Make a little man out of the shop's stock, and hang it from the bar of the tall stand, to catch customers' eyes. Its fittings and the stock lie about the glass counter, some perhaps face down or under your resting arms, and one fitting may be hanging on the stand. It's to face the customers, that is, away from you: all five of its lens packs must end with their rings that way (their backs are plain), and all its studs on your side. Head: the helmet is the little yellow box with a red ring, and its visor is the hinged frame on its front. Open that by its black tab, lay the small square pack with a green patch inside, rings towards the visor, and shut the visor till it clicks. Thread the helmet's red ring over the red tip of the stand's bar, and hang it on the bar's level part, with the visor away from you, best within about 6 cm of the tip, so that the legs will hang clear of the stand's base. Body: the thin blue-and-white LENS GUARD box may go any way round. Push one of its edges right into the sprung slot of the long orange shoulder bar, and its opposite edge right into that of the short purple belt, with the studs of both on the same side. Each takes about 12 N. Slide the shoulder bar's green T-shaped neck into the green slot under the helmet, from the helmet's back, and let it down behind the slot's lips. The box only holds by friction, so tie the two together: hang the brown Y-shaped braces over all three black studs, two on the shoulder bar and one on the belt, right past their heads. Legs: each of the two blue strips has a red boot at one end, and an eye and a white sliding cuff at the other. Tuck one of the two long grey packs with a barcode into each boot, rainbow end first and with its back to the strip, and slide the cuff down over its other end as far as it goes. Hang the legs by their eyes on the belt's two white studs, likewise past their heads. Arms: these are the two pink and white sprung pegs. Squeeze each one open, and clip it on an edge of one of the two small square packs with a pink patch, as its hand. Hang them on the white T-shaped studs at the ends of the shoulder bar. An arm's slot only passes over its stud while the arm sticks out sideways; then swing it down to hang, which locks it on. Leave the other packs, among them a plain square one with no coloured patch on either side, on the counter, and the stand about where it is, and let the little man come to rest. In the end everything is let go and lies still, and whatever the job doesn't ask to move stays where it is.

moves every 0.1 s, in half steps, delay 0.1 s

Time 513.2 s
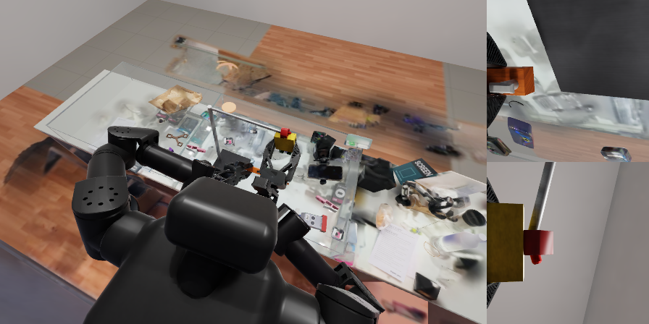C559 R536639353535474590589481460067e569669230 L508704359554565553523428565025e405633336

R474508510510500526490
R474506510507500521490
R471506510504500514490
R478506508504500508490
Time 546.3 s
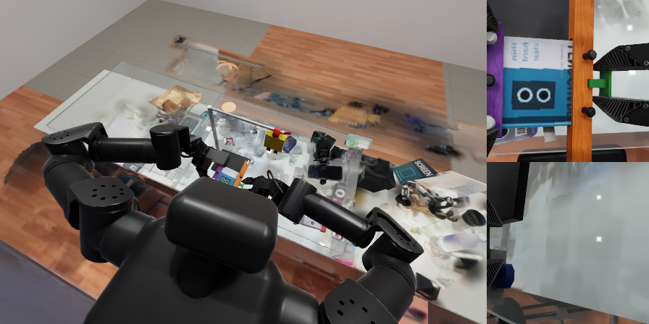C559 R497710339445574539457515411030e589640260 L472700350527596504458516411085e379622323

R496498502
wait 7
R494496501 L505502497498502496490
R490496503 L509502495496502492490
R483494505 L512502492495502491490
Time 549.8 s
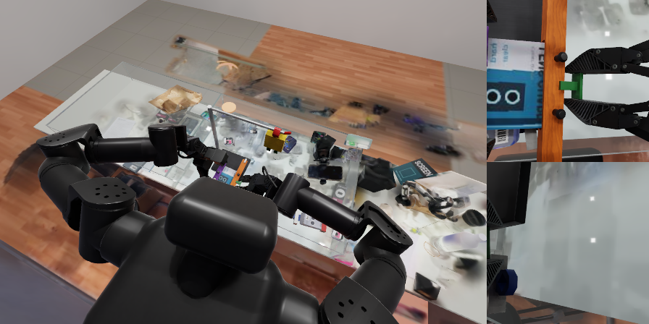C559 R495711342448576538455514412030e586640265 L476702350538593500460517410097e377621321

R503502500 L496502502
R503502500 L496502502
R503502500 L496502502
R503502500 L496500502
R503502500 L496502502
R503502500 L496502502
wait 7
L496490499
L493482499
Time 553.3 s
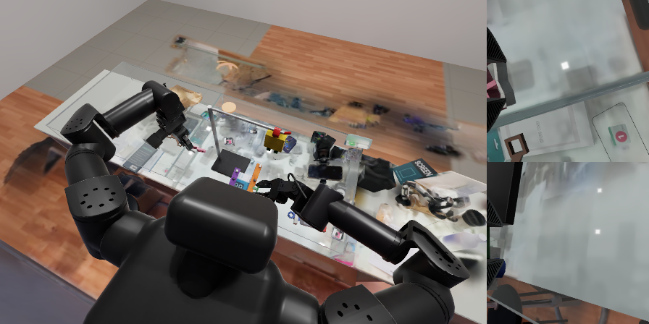C559 R513704332442574535462514408030e600630249 L429710395504599511431495572033e391618334

L396486589489632524500e488438503
L382488575483642528500e486452499
L368492556479642529500e491468498
L361500540478630528500e509486507
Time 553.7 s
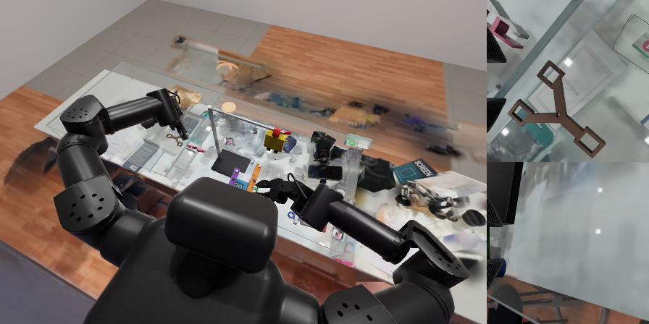C559 R513704332442574535462514408030e600630249 L421709412507599511484490598033e392612335

L379502527480600522500
L401504518484580518500
L434502509490548513500
L468502502495518506500e518500509
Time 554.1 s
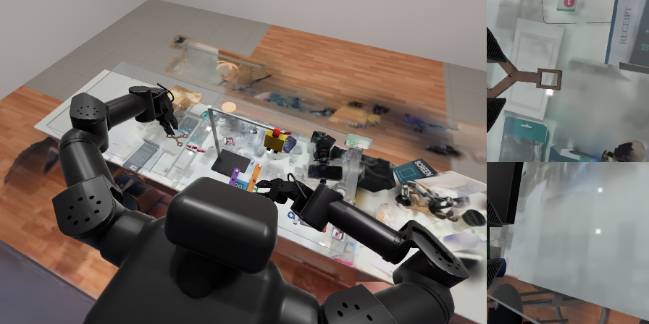C559 R513704332442574535462514408030e600630249 L406710416501600501532499595033e394612337

hold
L506496505
L508498503
L508498503
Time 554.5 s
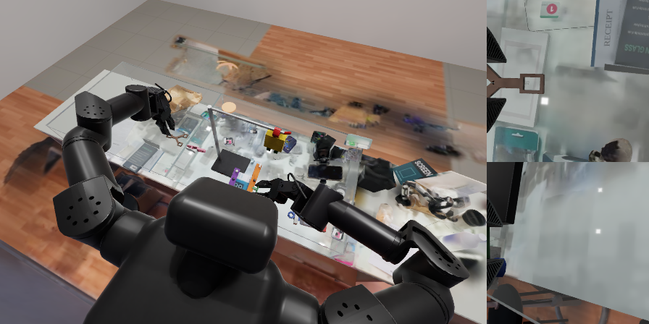C559 R513704332442574535462514408030e600630249 L405710416500600500533500594033e395612338

L506498502
L506498502
L506498502
L506498502
L506498502
L506498502
L506500502
L504500501
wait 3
L503518500
L503536500
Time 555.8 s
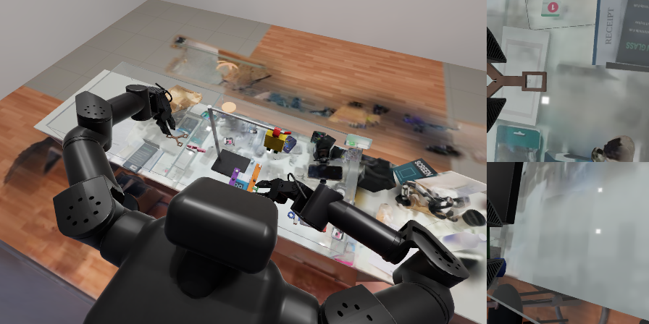C559 R513704332442574535462514408030e600630249 L405711417501600501533499594033e397613338

L501550496499502502500
L501554496
L501540496
L499526494
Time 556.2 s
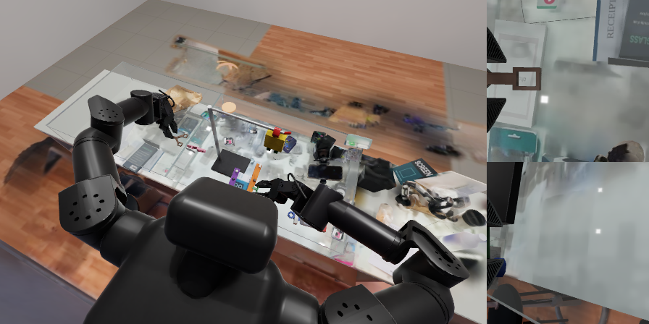C559 R513704332442574535462514408030e600630249 L406720417500600500534500594033e401617339

L498514499
L500510500e512498504
L503508500500500500467e509494505
L496500502500502503467
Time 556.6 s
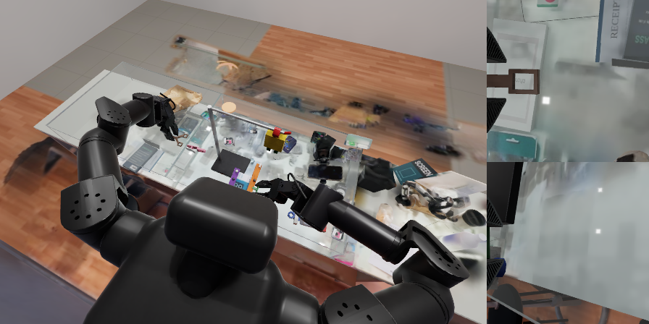C559 R513704332442574535462514408030e600630249 L406722416500600500534500594023e403618340

L500502500502502501477
L501504498500500500487
L500504497500500500487
L500504497500500500487
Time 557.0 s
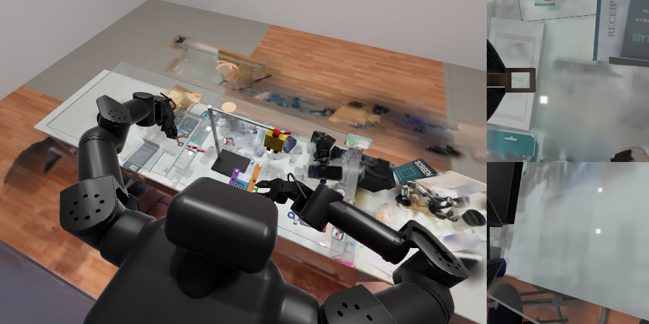C559 R513704332442574535462514408030e600630249 L406721417500600501534499594013e403618340

L500504497
L500504497
L500504497
L500504497
R514496514502488484490 L500484497
R527494527503476467490 L500466497
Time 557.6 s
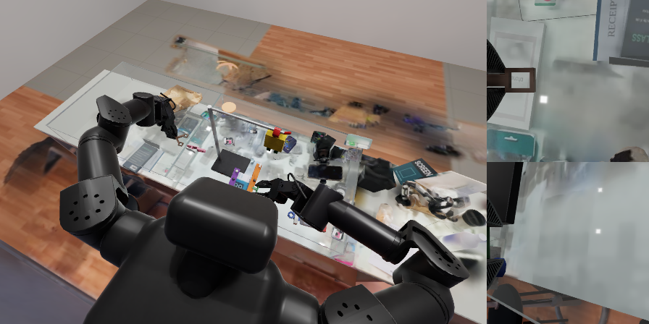C559 R514705332444577532467515407030e599628252 L406721416500600501534500594013e400616339

R531484535505474455490 L513446480
R529482528504476450490 L531440458
R519482515500482449490 L559444429502500494490
R511484506499490450490 L574454413503498492490
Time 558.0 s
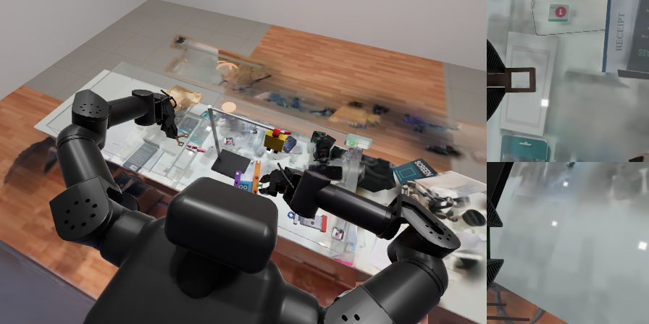C559 R520704337469592525488522403030e595621265 L412711408500600501533499594013e390608334

R500488503500494472490 L581460401503500492490
R495492503502496491490 L583460402503500492490
R506498502 L581462401503498492490e464482469
R503498502 L581464401503498492490e476486476
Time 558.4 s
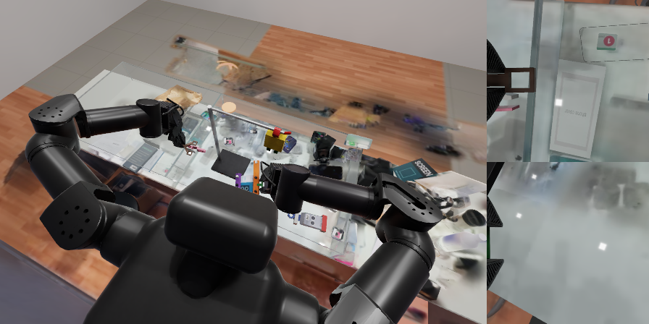C559 R520702336480595524494523403030e589617274 L428705387504600503531496595013e379603327

R502498504 L581464401505498491490
R503498505 L582468399505498491490
R505498504 L585472399503498490490
R503498502 L587474403504496488490
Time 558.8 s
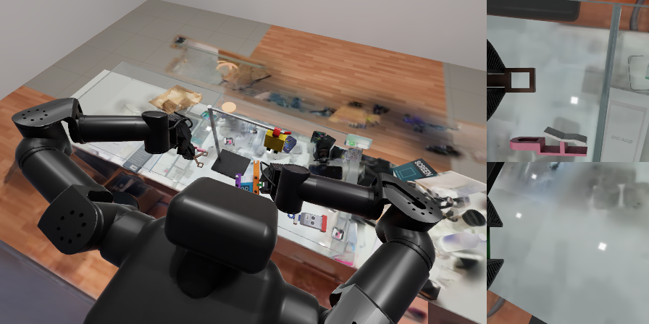C559 R520702336480595524494523403030e589616274 L444698367510599506526492596013e378602325

R502498504 L595478409507494488490
R502498504 L601482414508494486490
R503498502 L611486425510494485490
R505498504 L616488431510492485490
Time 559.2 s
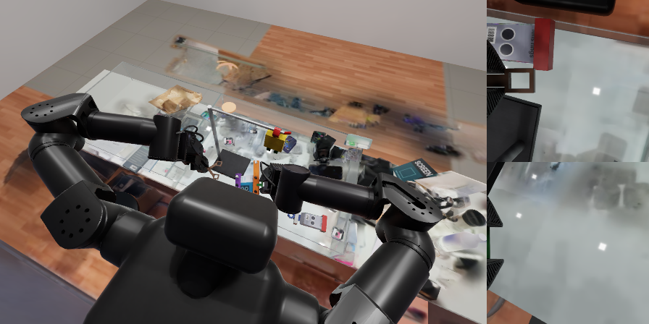C559 R520702336480595524494523403030e589616275 L464694350519597514518483597013e387602332

R505498504 L624488437508492486490
R503498502 L633488442508490486490e610526557
R503498502 L633492448507492485490e614522547
R503498502 L624500453506492487490
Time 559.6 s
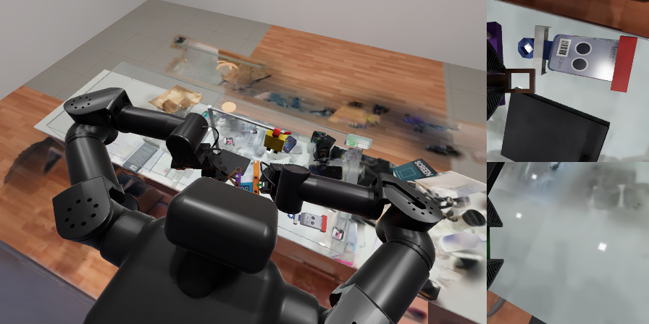C559 R520702337480595524494523403030e589616274 L488691339528594522508475597013e403607341

R503498502 L575524476505496494490
R503498502 L534546496
R503500502 L509534502
L501512496
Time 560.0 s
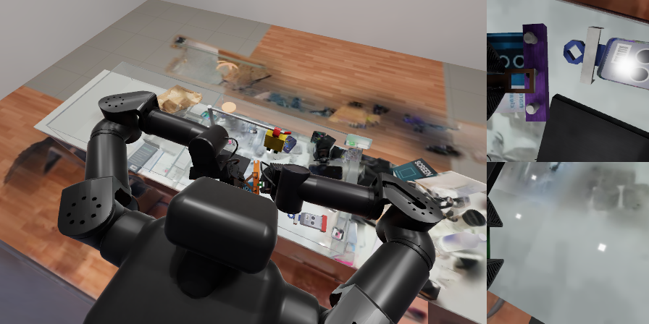C559 R520702337480595524494524403030e589616274 L498697337530592525505472596013e415610345

hold
hold
L503504500496500499490
L504508498494498501490
L502508501496498499490
